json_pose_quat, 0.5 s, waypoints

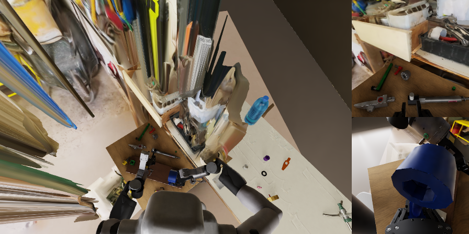R 264 35 -2, -21 84 -50, 97 25 1, 25. L 412 172 12, 85 -14 -50, -20 -98 -6, 24. Camera 37 12 1202, 47 2 -88, 5 -100 1
{"right": {"position": [0.264, 0.035, -0.002], "rotation": [0.393, -0.529, -0.685, -0.311], "gripper": 0.025}, "left": {"position": [0.412, 0.172, 0.012], "rotation": [0.025, 0.860, -0.100, 0.500], "gripper": 0.024}}

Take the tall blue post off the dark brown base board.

{"right": {"position": [0.258, 0.036, -0.003], "rotation": [0.395, -0.528, -0.685, -0.309], "gripper": 0.024}, "left": {"gripper": 0.023}}
